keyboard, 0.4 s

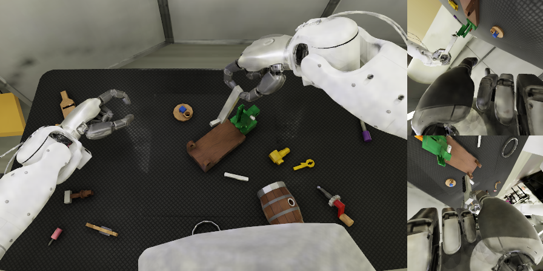R 79 538 364, -30 94 -14, 57 6 -82, 18, tips -38 -84 196, -35 -107 196, -18 -77 99, 1 -78 93, 19 -85 82. L -196 637 371, 82 49 28, -31 -2 95, 34, tips -48 77 197, -46 118 198, -21 74 101, -1 77 95, 18 83 84. Camera 786, 0 91 42, 100 0 0

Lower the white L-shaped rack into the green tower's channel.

R> d17 f5 w17 i6 q3 l10 x18 L> z3
